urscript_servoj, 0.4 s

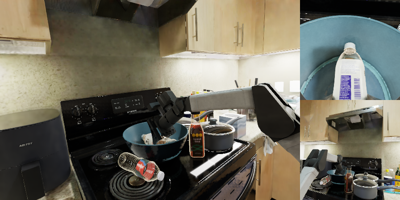R joints 8 131 122 -31 2 2, 598 81 76, 76 7 -65, 9 -100 0, 57. Camera 87 470 368, 81 -56 -15, -58 -81 -7
servoj([0.1440, 2.2897, 2.1315, -0.5440, 0.0396, 0.0310])
rq_move(60)

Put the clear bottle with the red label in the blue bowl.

servoj([0.1431, 2.2919, 2.1442, -0.5666, 0.0391, 0.0302])
rq_move(0)
